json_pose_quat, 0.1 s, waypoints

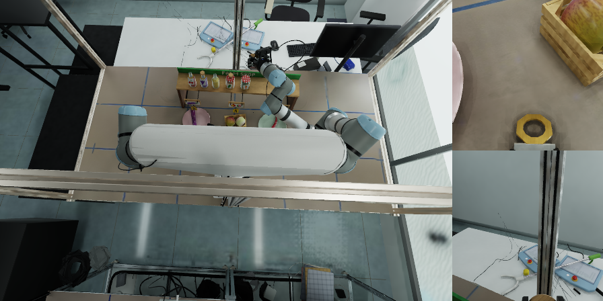R 664 -96 544, 83 36 -43, 39 -92 0, 31. L 345 154 21, 43 -17 -89, -36 -93 0, 40. Camera -233 23 1540, 29 2 -96, 4 -100 -1
{"right": {"position": [0.664, -0.096, 0.544], "rotation": [0.108, -0.828, -0.168, -0.524], "gripper": 0.031}, "left": {"position": [0.345, 0.154, 0.021], "rotation": [0.044, 0.955, -0.177, 0.232], "gripper": 0.040}}

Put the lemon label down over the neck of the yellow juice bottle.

{"right": {"rotation": [0.106, -0.828, -0.169, -0.525], "gripper": 0.018}, "left": {"rotation": [0.042, 0.955, -0.177, 0.233], "gripper": 0.029}}
